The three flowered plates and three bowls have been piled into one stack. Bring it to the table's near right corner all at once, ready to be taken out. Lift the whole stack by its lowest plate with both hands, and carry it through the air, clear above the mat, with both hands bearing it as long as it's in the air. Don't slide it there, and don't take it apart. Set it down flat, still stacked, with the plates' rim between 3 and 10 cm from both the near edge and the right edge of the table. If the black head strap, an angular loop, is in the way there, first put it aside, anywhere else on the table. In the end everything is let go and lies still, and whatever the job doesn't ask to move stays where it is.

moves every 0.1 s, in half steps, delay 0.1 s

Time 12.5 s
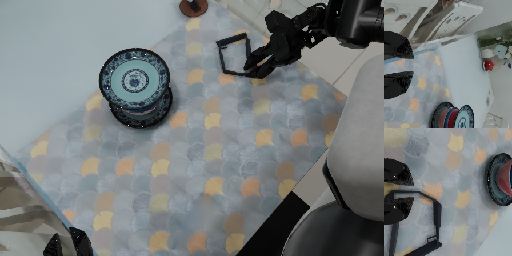C568 R539736392438578491483498599020e643645355 L439686274458554573590512542021e533675190

R503474503523480507500 L512540542494526526500e492470438
R497478500526478506500 L512542542491528526500
R496482499526476506500 L512542544491528526500
R487484497525476508500 L512538544492526528500
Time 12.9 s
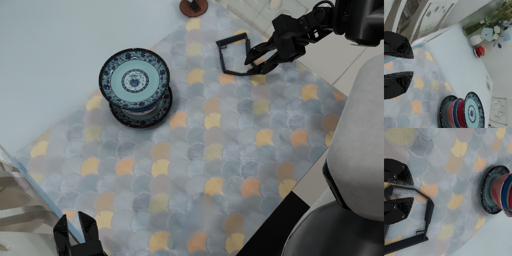C568 R539730393436576495470481593020e646641356 L440691283461548578591533525021e532670181

R486488498525478508500 L511538543494526526500
R481488497526478506500 L509538545492526525500e452486480
R480490499526478506500 L506536545492526528500e445488485
R470488498526476509500 L510532547493528530500
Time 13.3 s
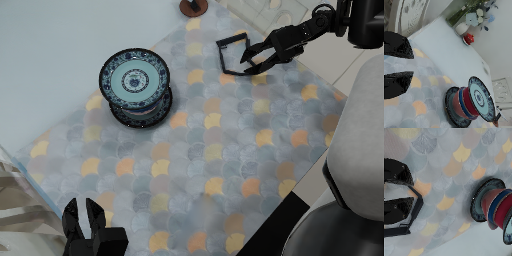C568 R535727392432573497456462582020e647640356 L441697292466545583585552507021e525668178

R469490500526478509500 L510536547492528528500
R466494500525478508500 L507534548492526528500
R464494499525478508500 L505532546494526529500
R460494500526478509500 L507532548494528529500
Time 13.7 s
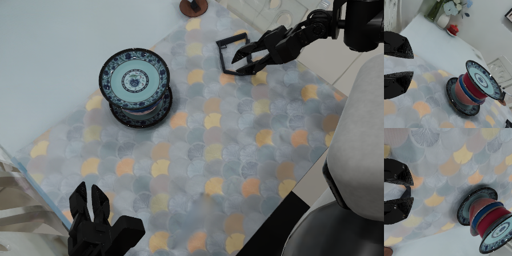C568 R529726391428569499446446564020e644642356 L443703302473542587572569489021e514667178

R462496499526478509500 L505534546494528529500
R459498499525478508500 L505532546494526529500
R459498499525478508500 L505532546492526528500
R456498499526478509500 L507530548494526529500
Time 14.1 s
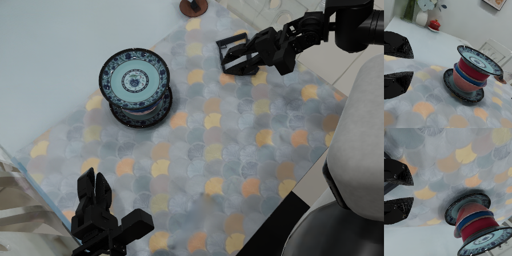C568 R521725390424565499441432543020e640646357 L444710311481541589553581474021e503667182

R457500501526478509500 L505528546494526529500
R457502498525478508500 L506530545494526529500
R457502501525478508500 L504526545494526529500
R456502499526478509500 L504528545494526529500
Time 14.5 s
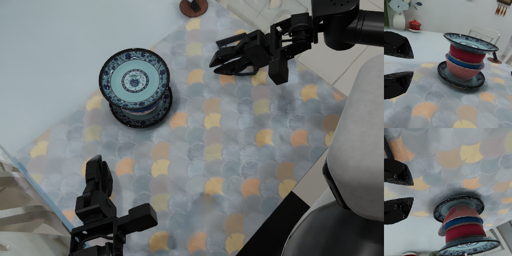C568 R513725389421561497440423520020e633649358 L446715320489542590528588463021e494667190

R457502501526478509500 L504526545494528529500
R457504498525476508500 L505526544494528529500
R459504499525476508500 L502524544494526529500
R457502501526478509500 L502526544494526529500
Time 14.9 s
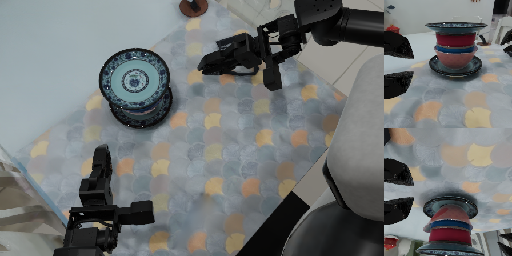C568 R504727388418557495443418494020e625651359 L447721329498544590501590456021e486666199

R460504498523480509500 L505524544495524527500
R473502498513486506500 L502514528497514516500
R479502500513488503500 L505510522497514513500
R479502503515488504500 L503514521497516516500
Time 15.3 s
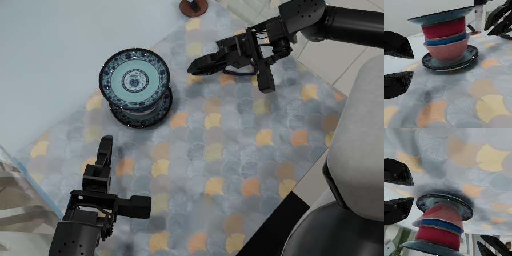C568 R498728387416554492449417476020e618652361 L448725335503547588481587454021e481665208

R477502496513488506500 L503512524497514516500
R483502499510490503500 L503510518497510510500
R486500501509492502500 L504508514498510509500
R486498501507494504500 L501506511498508509500
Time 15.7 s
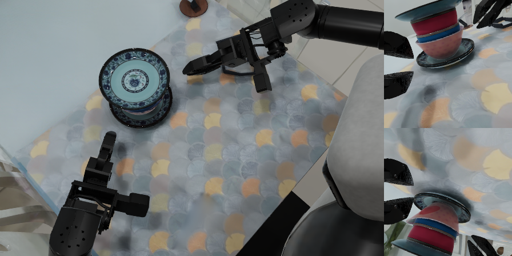C568 R494728387416553490454419465020e614652361 L448727339506549587468583455021e478664213

R488500498506494502500 L501506511498506509500
R490502499506494502500 L504506511499506507500
R489500501507494504500 L504506511499508507500
R489500501506494502500 L501506511499508507500
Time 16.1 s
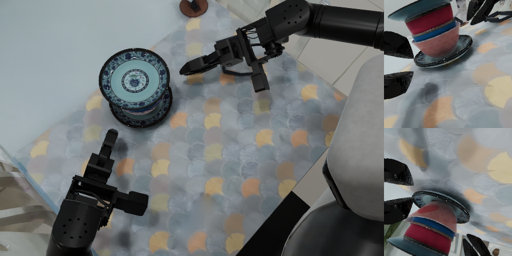C568 R492728387415552488457420459020e612652362 L448728341507551586461581456021e477663216

R492500501 L501502508499504504500
R496498502
hold
hold
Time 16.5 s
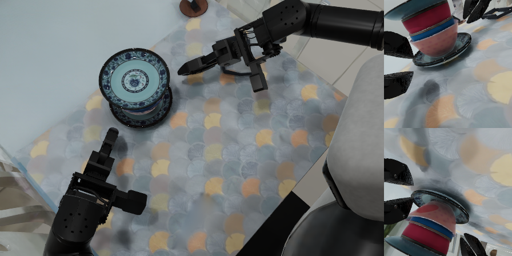C568 R491729387415551488458420457020e610652362 L448729342508551585458580456021e476662218

hold
R486506501 L501508514
R472512502 L501514527
R457518498 L500522540
R457522498 L499524544
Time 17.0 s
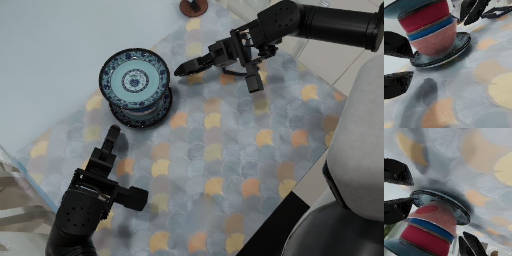C568 R488731387415551488458420457020e606653362 L449731346509551585458580456021e476663221

R467516498 L498518533
R475512502 L499516526
R476510503 L496516523
R476510498 L499514523
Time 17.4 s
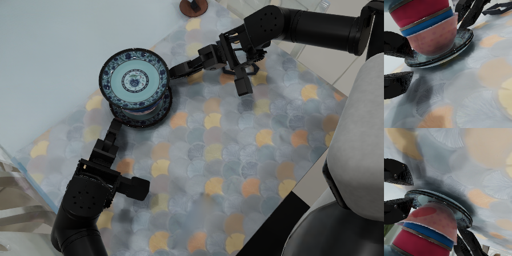C568 R481734386415551487458420457020e597654360 L449735352509551585458580456021e477663230

R480508499 L497510519
R489504501 L497506510
R492502504 L498504509
R490502502 L496504507
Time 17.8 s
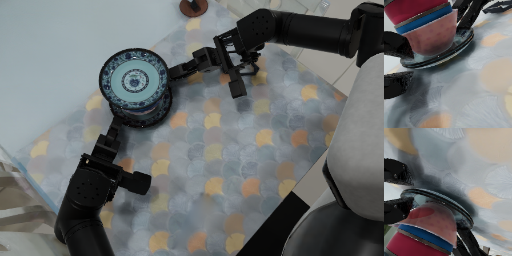C568 R478736386415551487458420457020e593654359 L450736355509551585458580456021e478662235

R487504500 L497504510
R487504500 L497504510
R489502501 L498504512
R489502501 L498504509
